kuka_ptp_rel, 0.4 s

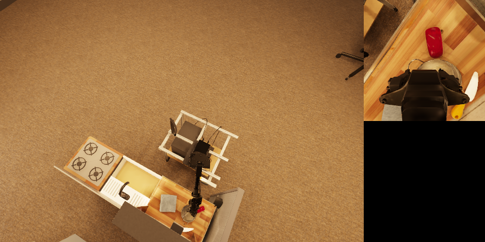R joints 23 14 28 3 50 -109, 277 106 52, 0 -2 -100, 77 64 -1, 48. Camera 331 63 1338, -39 -21 -90, -47 88 0

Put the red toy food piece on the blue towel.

PTP_REL {A1 5.65, A2 0.26, A3 -0.07, A4 0.55, A5 -0.70, A6 3.43}
